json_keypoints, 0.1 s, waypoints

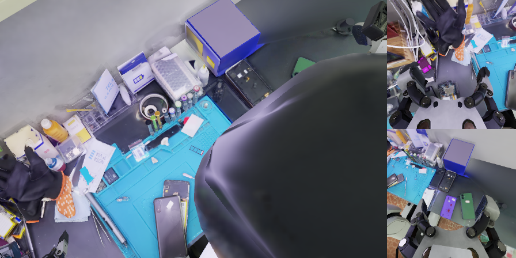R 251 -447 263, 74 32 -59, 37 -93 -3, 120. L 353 356 157, 78 -19 -59, -26 -97 -3, 120. Camera 159 64 906, 24 -19 -95, -63 -78 0
{"right": {"points": [161.3, -484.8, 333.5, 224.5, -381.6, 265.0, 276.7, -511.7, 260.8]}, "left": {"points": [259.3, 379.3, 227.7, 335.5, 288.5, 155.2, 371.3, 424.0, 158.8]}}

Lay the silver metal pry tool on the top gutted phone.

{"right": {"points": [176.6, -474.9, 333.7, 229.9, -361.6, 273.5, 287.3, -487.4, 250.7]}}
